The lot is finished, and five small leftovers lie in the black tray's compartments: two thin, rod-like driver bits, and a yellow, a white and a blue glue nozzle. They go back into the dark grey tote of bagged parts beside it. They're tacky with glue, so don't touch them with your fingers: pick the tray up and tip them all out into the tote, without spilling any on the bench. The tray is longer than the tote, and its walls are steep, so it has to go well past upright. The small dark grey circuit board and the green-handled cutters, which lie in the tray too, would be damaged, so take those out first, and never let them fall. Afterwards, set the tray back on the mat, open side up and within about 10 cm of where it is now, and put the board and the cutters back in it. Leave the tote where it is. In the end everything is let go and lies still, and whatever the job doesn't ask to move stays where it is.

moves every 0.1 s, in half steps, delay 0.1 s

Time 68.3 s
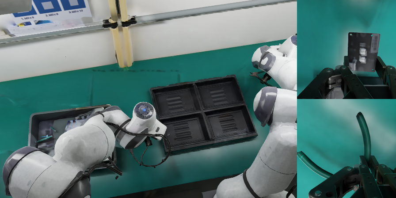C565 R652798416500600503431502428012e608673323 L499798341500600503473497596047e445656269

R500486473492500498490 L493484486492504498490
R500484477494500499490 L495484486494504499490
R501482480 L495484488494502499490
R500480484 L494484490
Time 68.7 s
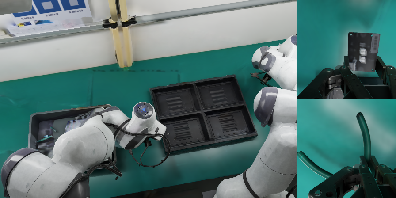C565 R652798415500600501431501428012e607672322 L498797340500600501474499596047e444656268

R500482485 L495484495
R498486491 L497488497
R497494495 L499494498
hold
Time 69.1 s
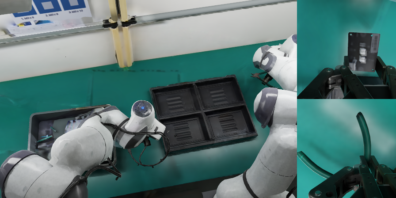C565 R652796413500600500431500428012e607671321 L498795339500600500474500597047e444655267

R500504500 L500504498
R501506502 L502504500
R503504505 L501504502
R503504505 L503502503
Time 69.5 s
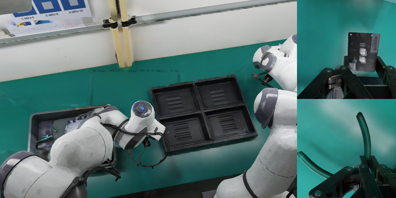C565 R652796412500600500431500428012e606670321 L498795339500600500474500597047e444655266

R503504505 L503502503
R503504505 L503502503
R503504505 L503502503
R503504505 L503502503
R495504503 L511502505
R485502502500498500490 L517502506
R460502496500494500490 L540502514
R435502490500492500490 L561502519
R414500483500492500490 L582502527
R401496477502490500490 L594506530
R398488472504490501490 L597510532
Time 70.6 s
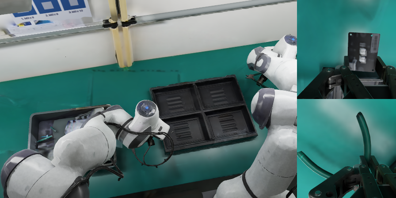C565 R644797412501600498433499425012e604669320 L504794340501600501475499597047e445656267

R397484468504490501490 L594512536
R399482467504490501490 L591512539
R402484465504490501490 L591512541
R401486467504490501490 L588512543
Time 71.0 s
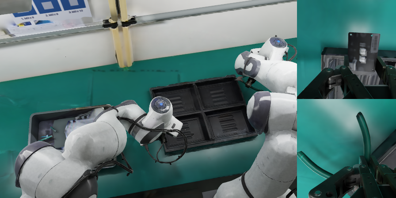C565 R629797409501600499438499422012e599666317 L518793342503600500475501597047e449660273

R403486468504490501490 L588512543500498506490
R402486470502490500490 L588512545500498506490
R402486470502490500490 L588514545500498506490
R402486470504492501490 L585516546502498507490
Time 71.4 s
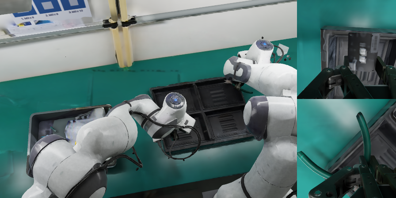C565 R615797406501600498442499419012e595663313 L531793345503600499475502597047e454664278

R404488472504492501490 L585520548502498507490
R408502471504492501490 L575540546504496507490
R414514472504490501490 L566558543504496507490
R437542478504492501490 L542582537504496507490
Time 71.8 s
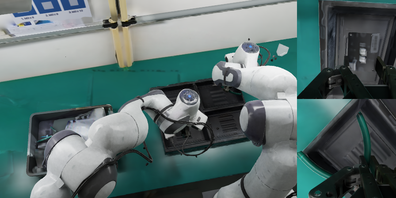C565 R601798403501600499445499416012e592661311 L543794348503600498476502597047e460671283

R459562484 L525596533504496507490
R482570491 L511588530504496507490
R494574499 L507574531505496505490
R499564506 L505552528507498504490
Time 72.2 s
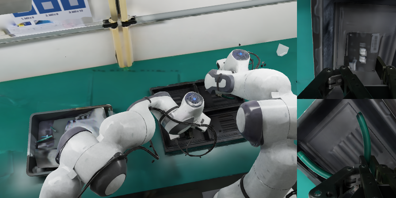C565 R594804399501600499448500415012e590662312 L547805349502600497475504597047e465678288

R498550508 L505536528507498504490
R495534511 L504526526509498504490
R495522513 L504522524509498504490
R494514515 L504520524509498504490
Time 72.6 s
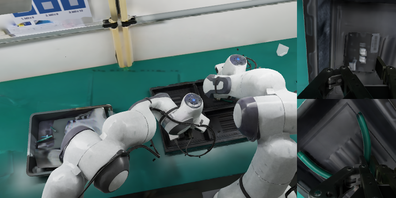C565 R595811398502600499448500415012e589665316 L547809350502600496475504597047e466681290

R494508515 L505518522509498504490
R494508515 L503518521507498504490
R494508515 L503518521507496504490
R494508515 L502516523507496504490
R494508515 L502516523507496504490
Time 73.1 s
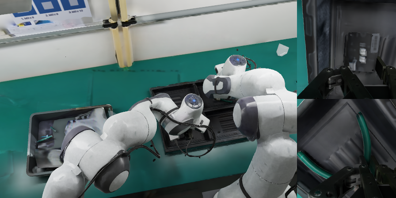C565 R595812399502600499448500415012e590665317 L547810350501600497475503597047e466681290

R495506513501502504520 L505514520507498504522
R497502512501502504520 L505508512504500501522
R498496508500502502520 L505500505502500500522
R499492504500500502512 L501490502500500500514
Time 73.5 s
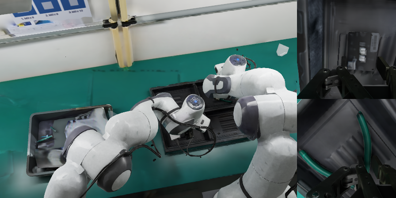C565 R594812400501600500448500415026e590666317 L547812352500600499474500597061e468683291

R498484501 L498480501
R497478497 L494474499
R497458495 L493454496
R498438493 L489436493
